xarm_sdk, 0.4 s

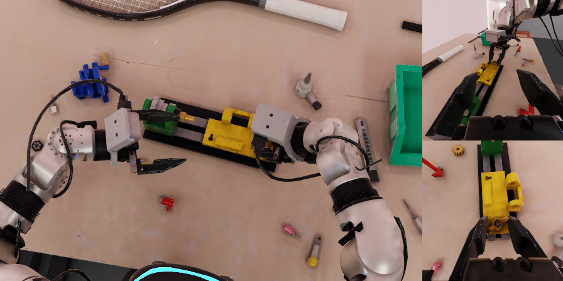R 347 -51 45, 7 60 -79, 99 -11 0, 33. L 296 86 137, 35 -92 -20, -93 -36 2, 68. Camera 81 -19 936, 27 6 -96, 22 -98 0
right.set_servo_cartesian([347.5, -50.6, 45.5, -180.0, -37.4, 83.6])
right.set_gripper_position(344)
left.set_servo_cartesian([296.5, 85.6, 136.9, 174.7, -78.4, -63.9])
left.set_gripper_position(709)

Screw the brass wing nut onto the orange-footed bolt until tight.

right.set_servo_cartesian([349.4, -51.6, 47.3, -180.6, -37.9, 83.9])
right.set_gripper_position(0)
left.set_servo_cartesian([296.5, 85.6, 136.9, 174.7, -78.3, -64.0])
left.set_gripper_position(711)
